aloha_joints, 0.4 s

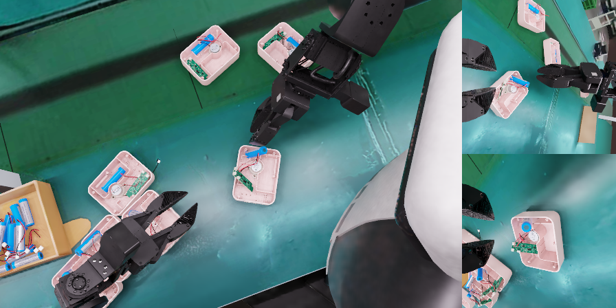R joints -26 -56 57 -120 83 -45 27, 284 -59 122, 15 56 -82, -46 77 44, 28. L joints 2 45 -14 -102 9 -1 -78, 303 135 175, -15 -84 -53, -98 18 0, 23. Camera 207 125 943, 11 -15 -98, -80 -60 0
[0.039, 0.791, -0.252, -1.772, 0.157, -0.021, -1.358, 0.25, -0.460, -0.978, 0.987, -2.097, 1.454, -0.783, 0.469, 0.31]

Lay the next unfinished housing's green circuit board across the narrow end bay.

[0.039, 0.792, -0.252, -1.772, 0.158, -0.022, -1.358, 0.25, -0.385, -0.994, 0.982, -2.140, 1.427, -0.688, 0.510, 0.31]
